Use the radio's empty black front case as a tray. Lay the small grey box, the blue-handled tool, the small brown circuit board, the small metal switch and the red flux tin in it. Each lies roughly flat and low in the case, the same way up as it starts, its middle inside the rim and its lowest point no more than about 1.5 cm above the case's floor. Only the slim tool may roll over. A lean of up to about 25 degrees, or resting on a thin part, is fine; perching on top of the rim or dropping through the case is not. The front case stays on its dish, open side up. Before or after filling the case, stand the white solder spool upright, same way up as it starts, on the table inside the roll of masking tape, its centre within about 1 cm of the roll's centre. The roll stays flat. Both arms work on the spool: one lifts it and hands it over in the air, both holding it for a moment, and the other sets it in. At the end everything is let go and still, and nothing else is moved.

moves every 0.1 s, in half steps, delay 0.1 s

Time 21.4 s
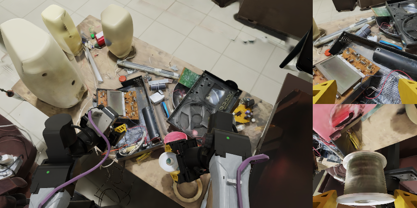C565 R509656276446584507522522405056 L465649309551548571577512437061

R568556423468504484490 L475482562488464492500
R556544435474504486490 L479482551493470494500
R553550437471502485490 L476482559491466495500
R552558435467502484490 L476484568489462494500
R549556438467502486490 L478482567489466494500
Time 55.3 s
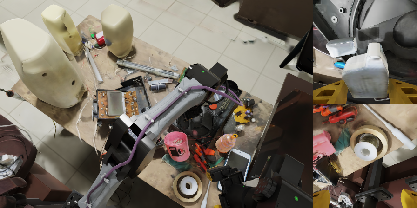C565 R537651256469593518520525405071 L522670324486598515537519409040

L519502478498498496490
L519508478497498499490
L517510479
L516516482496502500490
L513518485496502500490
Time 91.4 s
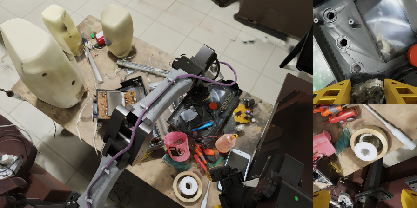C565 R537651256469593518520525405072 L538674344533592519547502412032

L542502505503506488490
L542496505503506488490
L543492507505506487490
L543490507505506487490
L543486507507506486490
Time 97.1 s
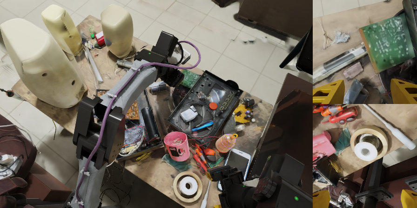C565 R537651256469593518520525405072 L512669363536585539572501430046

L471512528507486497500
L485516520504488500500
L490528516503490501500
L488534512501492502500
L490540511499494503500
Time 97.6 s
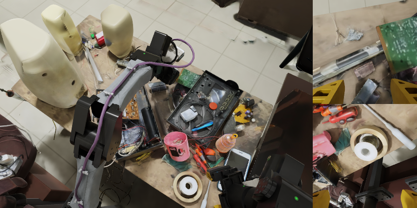C565 R537651256469593518520525405072 L510669365535584542575501434046

L489546509497494503500
L489554509495494504500
L489558509495494504500
L489564509494494505500
L489566509494494505500
L489562509495494504500
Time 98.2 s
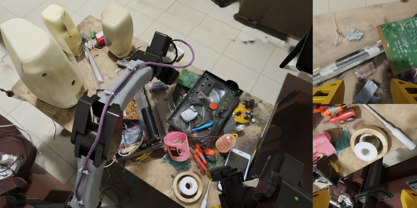C565 R537651256469593518520525405072 L510672365535585540575501434046

L489552509497494503500
L489546509497494503500
L489546509497494503500
L489546509497494503500
L489546509497494503500
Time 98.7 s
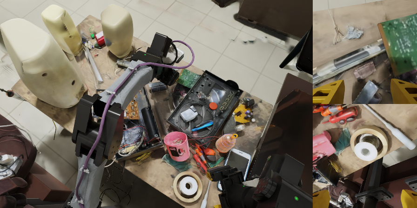C565 R537651256469593518520525405072 L510673366534585541576501435046

L490544507497496503500
L492532501
L496516500
hold
L501496502
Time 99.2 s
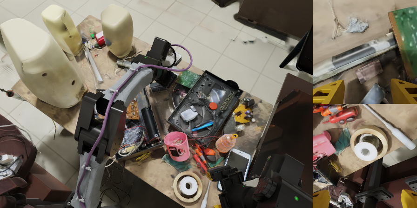C565 R537651256469593518520525405072 L508678366532586540577501436046

hold
hold
hold
L498500501491492500500
L497502503483484501500
L496502506478478501500
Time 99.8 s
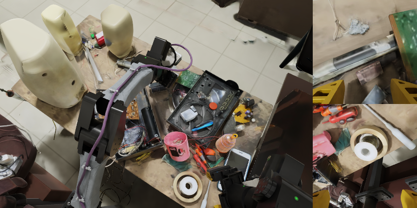C565 R537651256469593518520525405072 L508679367532586540579500438046

L492500506475474503500
L488502497473472503500
L486502493471470504500
L484506490471470504500
L483508488473470503500
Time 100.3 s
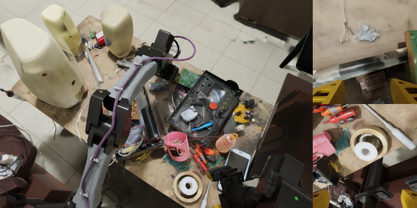C565 R537651256469593518520525405072 L509679372527590535587493452046

L484508483477478504500
L484506479482486504500
L486502480488492503500
L491498484491496504500
L492496488493498503500
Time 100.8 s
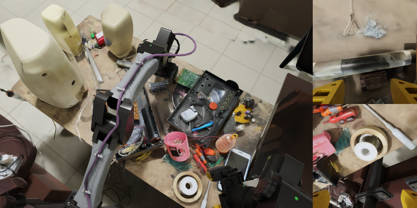C565 R537651256469593518520525405072 L508680371524592531591490460046

L492496488493500503500
L494496492
L495500494
L498504495
L499504498
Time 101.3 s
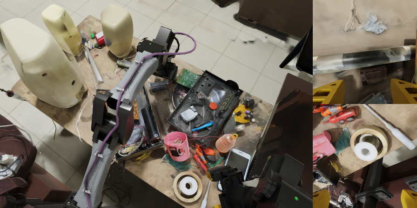C565 R537651256469593518520525405072 L507679369523593528591490461046

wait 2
L501496502
L501496502
L501496502
L501496502
L501496502
L501496502
L501496502
L501496502
L501496502
L501496502
L501496502
L501496502
hold
L501506502
L503514501
L502522499498500501500
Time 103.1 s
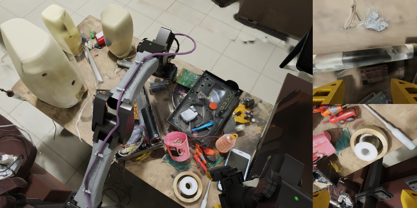C565 R537651256469593518520525405072 L507680369523593528591490461046

L501530497
L501534497495500502500
L502542495495500502500
L502542495495500502500
L504538494
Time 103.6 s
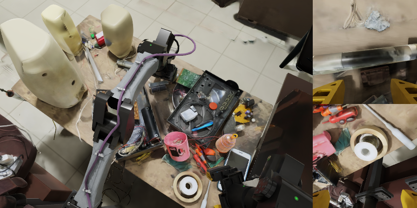C565 R537651256469593518520525405072 L507682369522594527591490461046

L507538492
L511538491495500502500
L513534490495500502500
L515532489
L517528490
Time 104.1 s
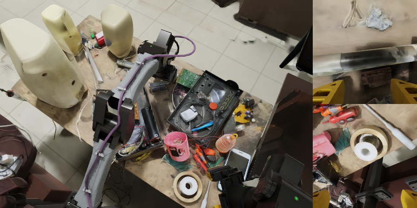C565 R537651256469593518520525405072 L507684369522594527592490461046

L519524489
L523526487
L521524488
L517524490
L514524492
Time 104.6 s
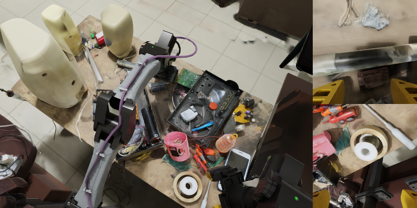C565 R537651256469593518520525405072 L508684369521594527592490461046

L514524492
L514524492
L514522492
L511516495
L507508497
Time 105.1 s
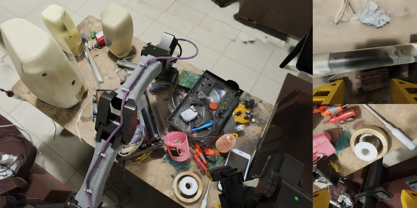C565 R537651256469593518520525405072 L509686368520594526592491462046

L502504499
L502506499
L501506497
L501506497
L498504496
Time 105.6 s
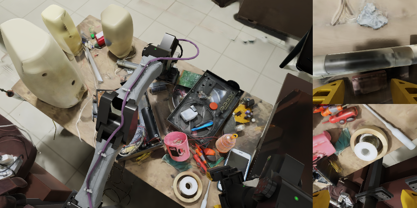C565 R537651256469593518520525405072 L509686368521594527592491462046

L498504496
L499502498
L499502498
hold
L499504498
L500506500
L500510500
L498512501
L498514501
L496516502
L496516500
L496516500
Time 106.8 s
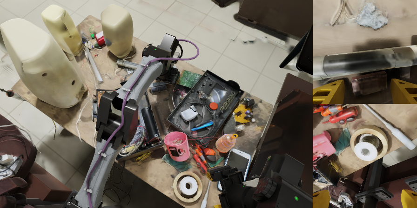C565 R537651256469593518520525405072 L510687369521594527592491462046

L497516497496500502493
L497510497496500500493
L497504497
L499500498
hold
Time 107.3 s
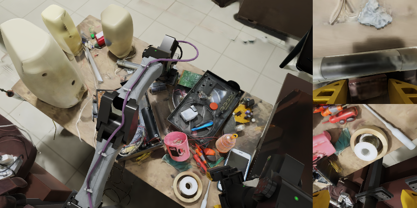C565 R537651256469593518520525405072 L509688368520594526592491462040

hold
L499500498497500499490
L499500498497500499490
L498500496498500501491
L498500496498500501491
L499500498498500501491
hold
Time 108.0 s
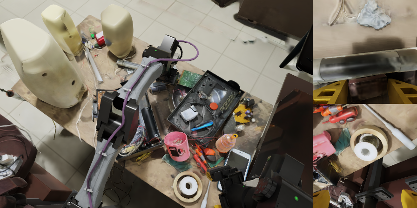C565 R537651256469593518520525405072 L510688369521594526592491462039

hold
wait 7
L497494499
L496488500502500499490
L495482502
L495474504504500498490
